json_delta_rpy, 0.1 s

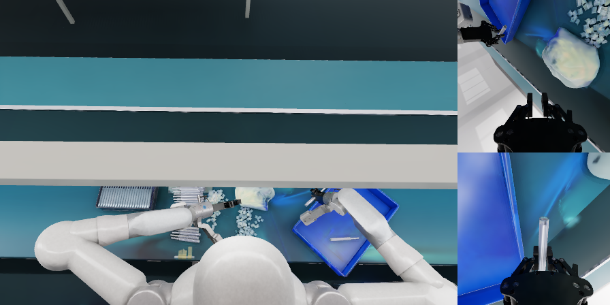R 386 -358 130, 33 8 -94, 70 64 30, 12. L 335 -5 228, 34 -77 -54, 13 61 -78, 14. Camera 67 26 1244, 43 0 -90, 1 -100 0

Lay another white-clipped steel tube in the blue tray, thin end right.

{"right": {"position": {"x": -36.6, "y": -37.2, "z": -15.1}, "rotation": {"roll": -0.1, "pitch": 5.6, "yaw": -9.3}, "grip": 0.00}}
